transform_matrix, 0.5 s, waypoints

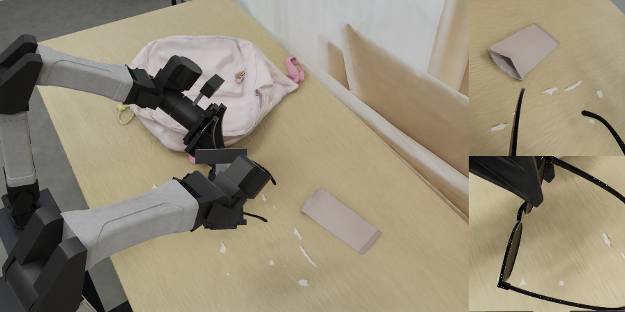R 323 -117 136, 39 61 -69, 84 -54 0, 0. L 404 27 127, 42 -77 -48, -65 -62 44, 58. Camera 12 -621 940, 38 57 -73, 83 -56 -1
right matrix: 0.373 0.843 0.387 0.323 0.583 -0.538 0.609 -0.117 0.722 -0.002 -0.692 0.136; gripper: 0.000
left matrix: 0.632 -0.648 0.424 0.404 -0.124 -0.625 -0.771 0.027 0.765 0.435 -0.476 0.127; gripper: 0.058

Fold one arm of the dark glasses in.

right matrix: 0.367 0.845 0.390 0.330 0.588 -0.535 0.606 -0.122 0.721 0.008 -0.693 0.136
left gripper: 0.043
